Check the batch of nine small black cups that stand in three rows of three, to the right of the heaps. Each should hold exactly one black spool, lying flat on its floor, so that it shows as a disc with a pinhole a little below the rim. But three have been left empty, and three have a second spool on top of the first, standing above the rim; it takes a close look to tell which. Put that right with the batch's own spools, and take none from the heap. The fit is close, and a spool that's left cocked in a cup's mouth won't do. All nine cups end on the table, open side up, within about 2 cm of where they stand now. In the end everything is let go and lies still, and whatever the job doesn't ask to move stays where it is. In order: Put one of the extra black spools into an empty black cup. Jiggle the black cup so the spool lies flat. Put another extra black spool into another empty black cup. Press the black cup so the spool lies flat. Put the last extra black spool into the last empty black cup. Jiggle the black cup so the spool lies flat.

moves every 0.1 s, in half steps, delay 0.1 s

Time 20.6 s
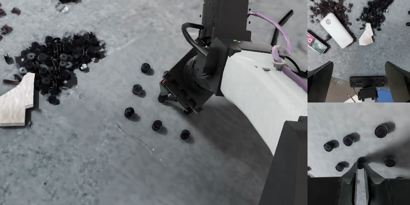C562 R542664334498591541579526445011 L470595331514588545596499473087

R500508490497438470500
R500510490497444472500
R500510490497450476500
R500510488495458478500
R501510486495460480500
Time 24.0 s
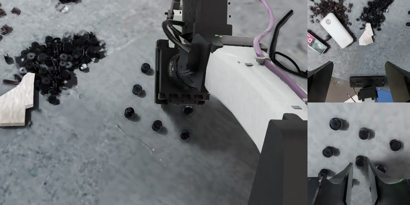C562 R542666330497593537600500507027 L470595331514588545596499473087

R497470520514500501500
R497456524520500503500
R471448513524492503500
R444446502528484503500
R434452499526480503500
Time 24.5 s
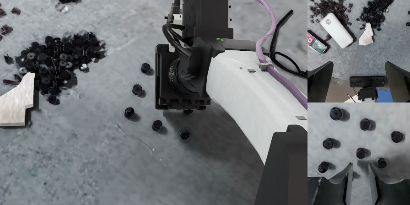C562 R539663327496592539600500510027 L470595331514588545596499473087

R434468505524480505500
R445478518522484505500
R451486520520488505500
R453482526520488505500
R459478530522490507500
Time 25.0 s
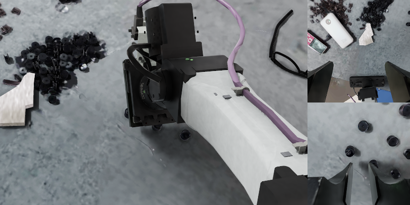C562 R528663321491592538597500523027 L470595331514588545596499473087

R470476537522494507500
R480482539520498507500
R484486541518498507500
R484492541516500505500
R484496541514500505500
R486500541514500505500
R486504541512500504500
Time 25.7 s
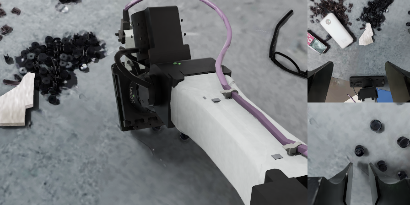C562 R526664320490592538597500525027 L470595331514588545596499473087

R486502541512500504500
R486500541514500505500
R486494543516500505500
R486492543516500505500
R486492543516500505500
R486492543516500505500
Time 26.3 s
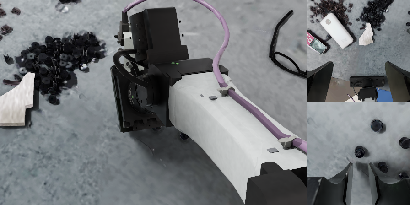C562 R526665320490592537597500525027 L470595331514588545596499473087

R488492540514500505500
R489490534512500504500
R491488528510500504500
R493490520508500502500
R498496508
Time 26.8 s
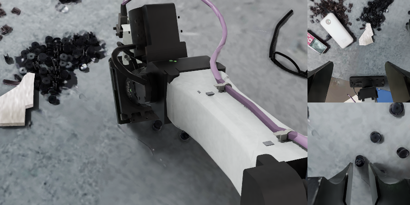C562 R525664325489590543597500525027 L470595331514588545596499473087

hold
hold
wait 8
R500502496498500500494
R500502496498500500494
R500500498498500500488
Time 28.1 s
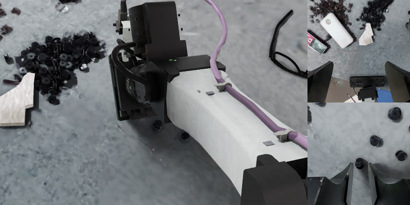C562 R525664326489589544597500525022 L470595331514588545596499473087

R500500498498500500488
R500500498498500500490
R500500498498500500493
R500500498498500500493
R500500498498500500495
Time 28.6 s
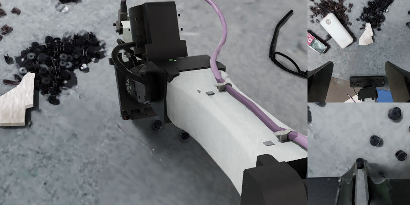C562 R525664325489589544597500525011 L470595331514588545596499473087

R500500498498500500495
R500500498500500500504
hold
hold
hold
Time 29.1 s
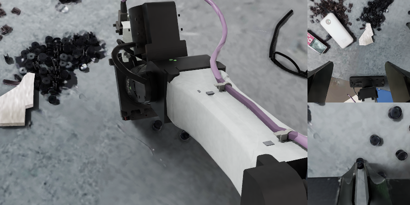C562 R525664325489589543597500525011 L470595331514588545596499473087

R500476500508500502500
R500454498514500505500
R506450496514512511500
R514450495513524515500
R524468491507536518500
R533484485501542520500
R543490486499548520500
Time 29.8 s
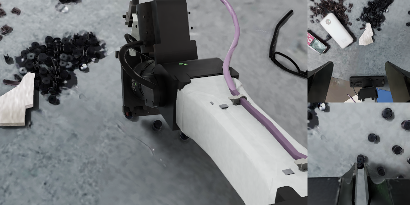C562 R526659325489587548599505514011 L470595331514588545596499473087

R543488486501550522500
R543486486501550522500
R545486486501552522500
R547486486501552522500
R547490482501554522500
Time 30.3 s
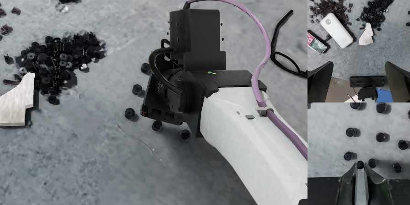C562 R534659323494587549597516483011 L470595331514588545596499473087

R547492480501554522500
R545494480501552522500
R543494482501552520500
R539494482503552520500
R535494483503550520500
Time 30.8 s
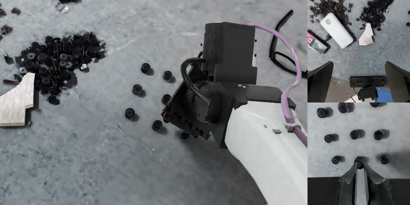C562 R543659321500588548584526453011 L470595331514588545596499473087

R533494483503550520500
R524492489503536516500
R520496489503534514500
R518498489503532514500
R519498487502530512500
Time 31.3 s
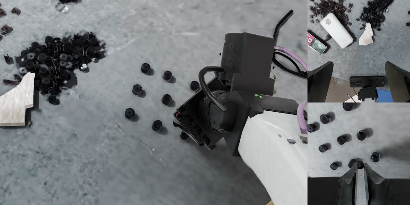C562 R547660319503589546568532434011 L470595331514588545596499473087

R516498489502524510500
R514500491502516506500
R514506489500512504500
R515508487498508502500
R510508488498506502500
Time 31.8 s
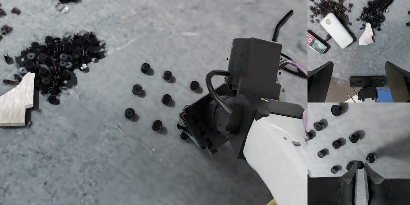C562 R549661318505589545561534428011 L470595331514588545596499473087

R508506488
R506506488
R506506488
R506506488
R504506490
R502502494
hold
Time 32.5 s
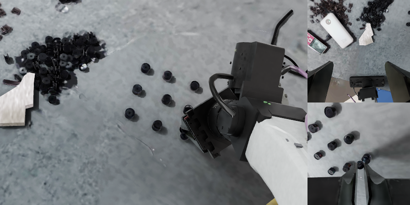C562 R550662317505590544559533426011 L470595331514588545596499473087

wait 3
R500496500
R500496500
R500496502
R500496504
R500496504
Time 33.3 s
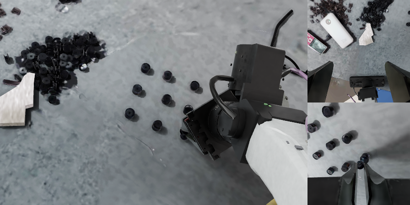C562 R551662317505590544559533426011 L470595331514588545596499473087

R500496502
R502502502
R506506502500502500500
R506510502498502500500
R506514502496502500500
R502516502
R502516502
R502516502
R502516502
R502516502
R502516502
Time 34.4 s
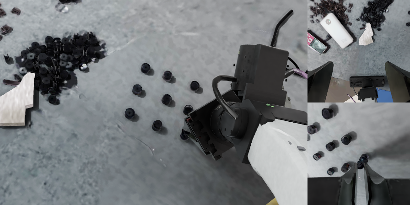C562 R551662317505590544558533425011 L470595331514588545596499473087

R502514502
R502508504
R502502504
R502500504
hold
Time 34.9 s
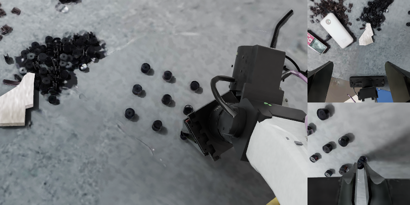C562 R551664317505590542558532425011 L470595331514588545596499473087

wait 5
R504502498498500500500
R508504494
R508504494496494496500
R506506494496488494500
R502506496497472488500
